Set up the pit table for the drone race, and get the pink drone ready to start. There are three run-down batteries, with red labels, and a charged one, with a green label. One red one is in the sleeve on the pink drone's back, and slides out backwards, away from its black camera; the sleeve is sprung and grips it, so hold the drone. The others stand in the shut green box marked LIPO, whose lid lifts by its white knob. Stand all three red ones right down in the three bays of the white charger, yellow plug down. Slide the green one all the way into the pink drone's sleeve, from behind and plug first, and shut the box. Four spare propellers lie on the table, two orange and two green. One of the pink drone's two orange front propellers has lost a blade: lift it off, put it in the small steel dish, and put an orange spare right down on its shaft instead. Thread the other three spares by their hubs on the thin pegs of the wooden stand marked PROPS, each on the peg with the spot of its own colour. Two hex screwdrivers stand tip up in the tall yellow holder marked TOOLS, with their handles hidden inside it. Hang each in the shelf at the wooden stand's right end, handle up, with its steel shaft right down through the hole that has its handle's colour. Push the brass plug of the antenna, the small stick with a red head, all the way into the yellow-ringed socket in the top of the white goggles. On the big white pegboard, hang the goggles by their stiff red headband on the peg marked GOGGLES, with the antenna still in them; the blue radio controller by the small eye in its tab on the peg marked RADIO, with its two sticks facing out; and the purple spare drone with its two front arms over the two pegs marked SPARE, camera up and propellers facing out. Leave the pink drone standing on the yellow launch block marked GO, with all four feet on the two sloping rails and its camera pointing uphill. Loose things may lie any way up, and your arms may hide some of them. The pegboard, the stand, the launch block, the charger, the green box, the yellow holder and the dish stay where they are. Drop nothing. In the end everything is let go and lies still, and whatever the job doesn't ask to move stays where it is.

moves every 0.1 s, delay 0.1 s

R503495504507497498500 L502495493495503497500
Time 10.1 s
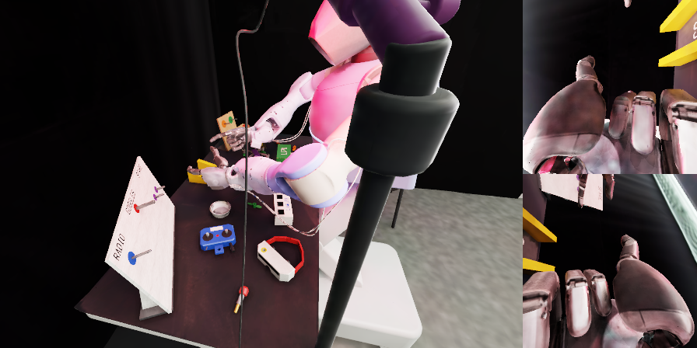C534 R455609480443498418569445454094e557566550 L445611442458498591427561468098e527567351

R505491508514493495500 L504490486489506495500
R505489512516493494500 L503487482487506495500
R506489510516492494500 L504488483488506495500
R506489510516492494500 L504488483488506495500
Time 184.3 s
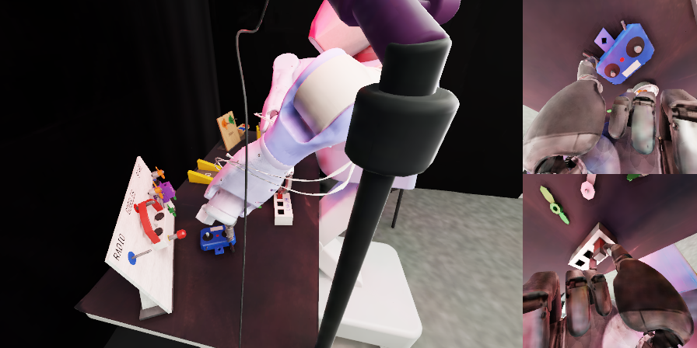C534 R516630419484599497502504600032e527545513 L469636377467594492476499597090e528527342

hold
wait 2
R500486500
R501472501500501500500
R495481500500504501500
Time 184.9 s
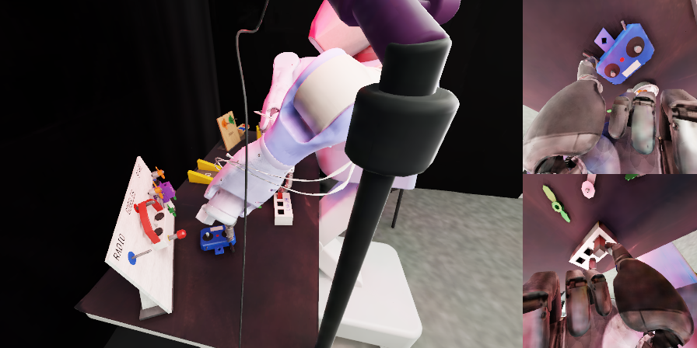C534 R516624420484599497504504600032e527544514 L469636377467594492476499597090e528527342

R488494499500506501500
R486498499500506501500
R486498499501506501500
R487498498501506500500
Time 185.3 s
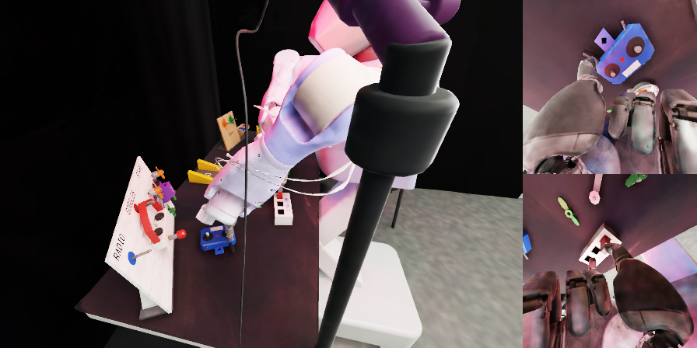C534 R511623419483599499511503599032e527542514 L469636377467594492476499597090e528527342

R488498498500505500500
R489503499500505501500
R489508499500505500500
R490510499501505500500
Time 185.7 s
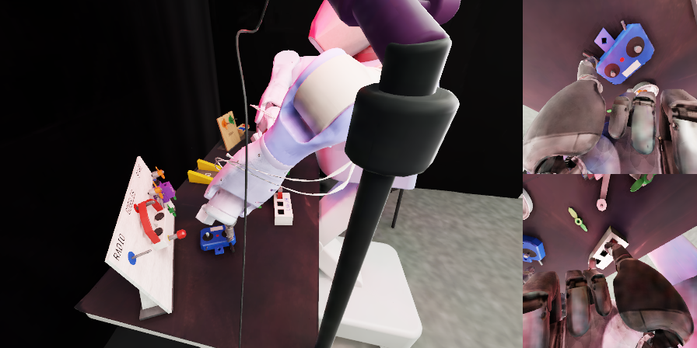C534 R506624419483598500519503598032e527544513 L469636377467594492476499597090e528527342

R490510499501505500500
R490510499500505500500
R490510499500505500500
R491509499501505500500
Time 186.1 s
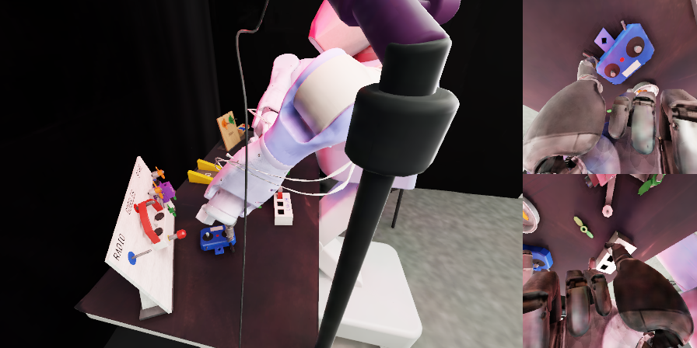C534 R502628418482598502526503596032e527547511 L469636377467594492476499597090e528527342

R493507499501504500500e501512498
R494507499500503499500e501513499
R495509500500503499500
R496508499501503500500
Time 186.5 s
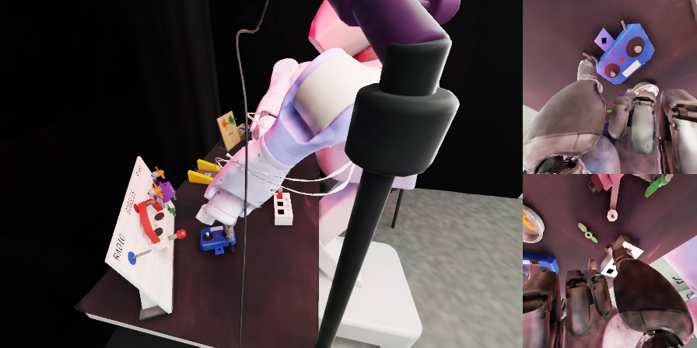C534 R499632418483598504532502595032e527551510 L469636377467594492476499597090e528527342

R495507499
R495507499500502500500
R497506499500502499500
R497505499
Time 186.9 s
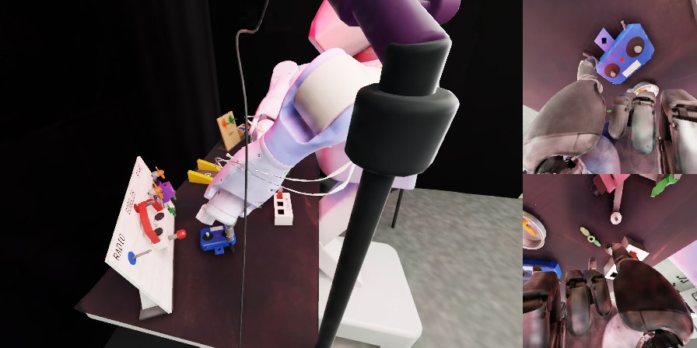C534 R497634418484599505535501594032e527553508 L469636377467594492476499597090e528527342

R497505499500502500500e502510500
R498505499e502511501
R498504500
R497503500500501500500
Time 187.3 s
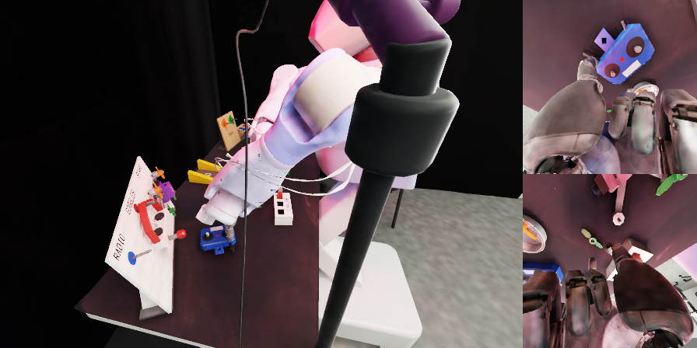C534 R496636417484599505537501593032e528556508 L469636377467594492476499597090e528527342

R498503500
R498503499500501500500
R498503499500502500500
R498503500
